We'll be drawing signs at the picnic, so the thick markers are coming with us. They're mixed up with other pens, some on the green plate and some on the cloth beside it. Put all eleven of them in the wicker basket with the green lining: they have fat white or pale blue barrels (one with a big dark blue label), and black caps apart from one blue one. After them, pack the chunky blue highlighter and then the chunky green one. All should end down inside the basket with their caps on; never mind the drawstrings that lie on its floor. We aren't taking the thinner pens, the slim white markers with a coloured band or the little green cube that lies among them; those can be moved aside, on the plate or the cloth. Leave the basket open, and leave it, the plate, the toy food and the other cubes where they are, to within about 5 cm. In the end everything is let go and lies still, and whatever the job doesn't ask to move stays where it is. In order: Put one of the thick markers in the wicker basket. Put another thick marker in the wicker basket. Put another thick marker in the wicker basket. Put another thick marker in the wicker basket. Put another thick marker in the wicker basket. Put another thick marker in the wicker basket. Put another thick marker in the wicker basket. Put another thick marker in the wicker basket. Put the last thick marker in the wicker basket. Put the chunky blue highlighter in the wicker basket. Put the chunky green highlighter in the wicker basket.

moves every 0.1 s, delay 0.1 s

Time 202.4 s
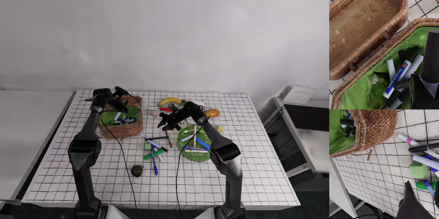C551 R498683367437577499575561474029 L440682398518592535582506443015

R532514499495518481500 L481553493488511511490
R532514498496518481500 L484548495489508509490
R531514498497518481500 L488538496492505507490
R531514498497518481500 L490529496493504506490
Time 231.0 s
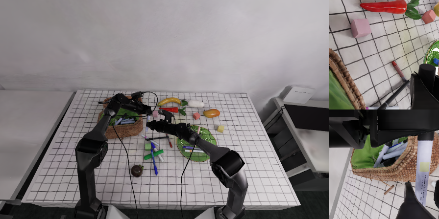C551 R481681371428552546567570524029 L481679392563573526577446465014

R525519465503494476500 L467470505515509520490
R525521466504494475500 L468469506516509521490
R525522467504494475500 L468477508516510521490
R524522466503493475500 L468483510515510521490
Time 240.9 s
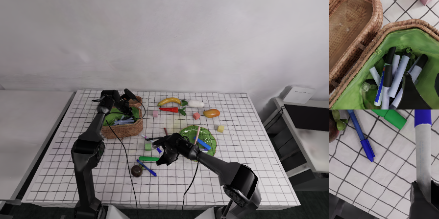C551 R507692323493600503585504552015 L450682393520593532573508432033

R477497529509511521490 L520493481496484481509
R476498530509512521490 L521494481495483481506
R475499531509512522490 L521494481495483481509
R475498532508512522490 L520494481494483481507
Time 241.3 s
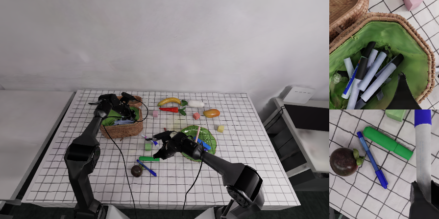C551 R500690331473595514588519543015 L455681386530590530584490446044

R475498532507511523490 L521494481494484481508
R475498533507511523490 L521494481493484482505
R478500530507509520490 L521495481492484482500
R481502527506508517490 L521494481492484482500
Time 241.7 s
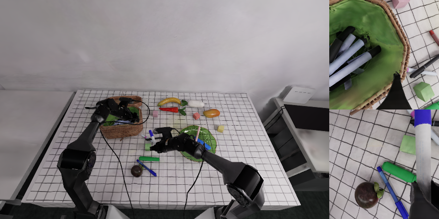C551 R491688340452584526586538534015 L461680378541587528588470464053

R487504522504506513490 L521495481491484482500
R491505518503505510490 L521495481491484482500
R494505516503504507490 L522496481490484482500
R495506515503504506490 L523497482490485482500
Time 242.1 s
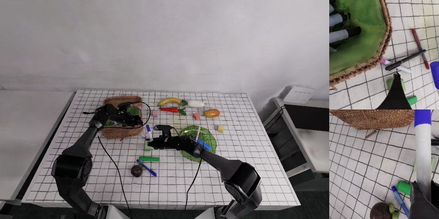C551 R486687345441574532581551530015 L467679370551582527586451484053

R496506515503504506490 L524500485490486483500
R496506516503504506490 L525503488491487484500
R497507516502504506490 L522507496494491489500
R497507516502504506490 L519509503498495494500
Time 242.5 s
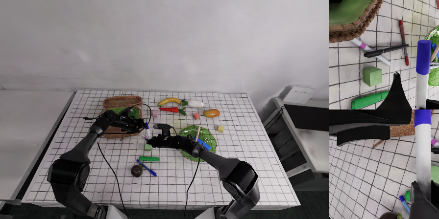C551 R483687348436568535577557529015 L474681363560576525578437504053

R500508513502503503490 L514508507500498497500
R503508510502503500490 L510510508
R505509507501503499490 L509512508
R506509506501502498490 L508513507
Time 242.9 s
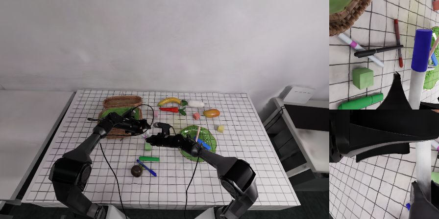C551 R481686350432564537574561528015 L478682364562574526576435506053

R506509506501502498490 L508512507
R506509506501502497490 L508511507
R505508505 L507510506
R504505503 L507509505
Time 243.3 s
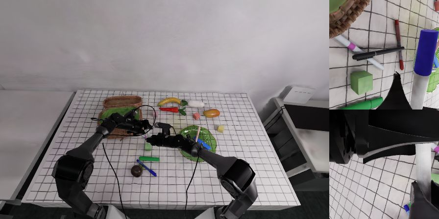C551 R482687351434564538575561527015 L480685365562574526575435507053

R502503502 L507509506
L506509505
L504507505501500500460
L503506504501500500460
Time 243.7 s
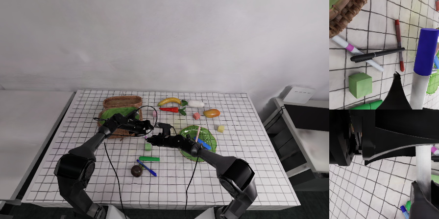C551 R483689352435565538576560527015 L482686366562574526575435507046

L502505504500500499469
L502504503500500499489
R499499498 L503503502499500499493
R499499498 L503503502499500499493
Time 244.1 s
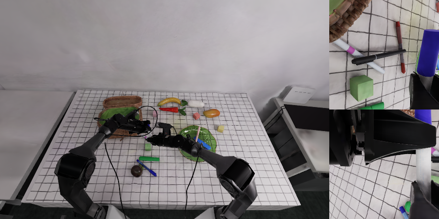C551 R483689352435565539576560526015 L481687366561574527576435506016

R499499498 L503503501499500499494
R498499498 L502502501
R498498499 L502501501
R499497499
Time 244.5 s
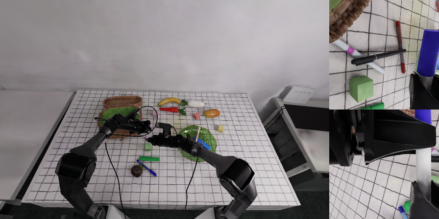C551 R483689352435566539576559526015 L482688366562574526576435506015

R499497499
R498497499
R498497499
R498498499
R498497499
R498498499
R499498499
R499498499
R499498499
R499498499
R499498499
R499498499
R499498499
R499498499
R499498499
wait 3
R500500500500500500516
R500500500500500500516
R511495498500499498512 L493497510502502502490
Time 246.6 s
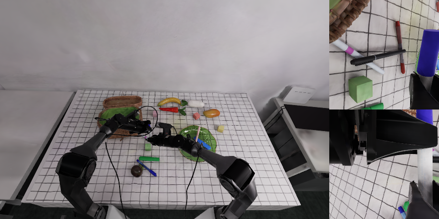C551 R483689352435565539576559527023 L482688366562574526575434507015

R525493497499500496500 L484493521506504505490
R538494498499498492500 L475489528509506509490
R546500499497497489500 L466489531512507513490
R553511505496497485505 L463485528513510515490
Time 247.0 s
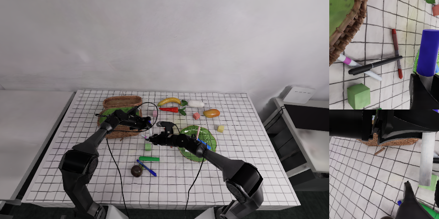C551 R487682350435566538576555534030 L481685373561574527577436502015

R556517509496498483505 L463482525513513517490
R556518510496497483505 L463481523513514518490
R555515512497496483500 L462481522513515520490
R554513513497495484500 L462484522512515520490
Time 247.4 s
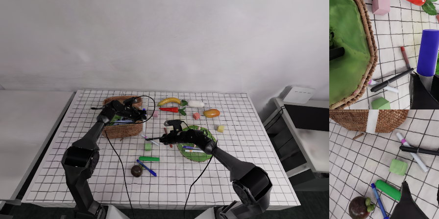C551 R502683350445577532581542541036 L473679382554578531584448485015

R554513513497494484500 L462486522512515521490
R554513512497494484500 L461491521512516521490
R553514512496493484500 L461495520511516521490
R553516512495493484500 L461502518510516521490
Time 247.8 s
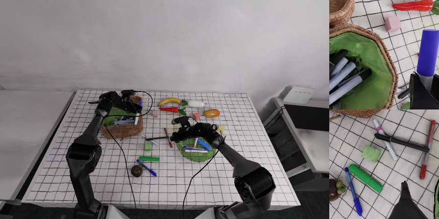C551 R517684353455585527582528550037 L465674390545583533588467465015

R553518511495493484500 L461508516509517521490
R554521511494493484500 L461518511506517520490
R554521510493493484500 L462526507504518519490
R554521511493494484500 L466533500500516517490
